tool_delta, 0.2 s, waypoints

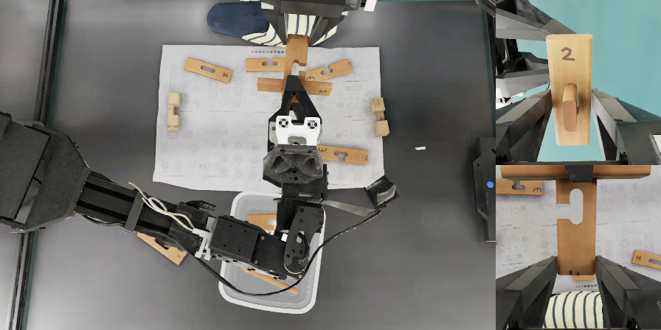R 54 506 282, -4 93 -37, -99 0 11, 27. L 47 514 208, 6 3 100, 1 100 -3, 27. Camera 790, -2 98 22, 100 2 0

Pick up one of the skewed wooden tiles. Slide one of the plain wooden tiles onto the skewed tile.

R500500500500500500473 L500503500500500501473
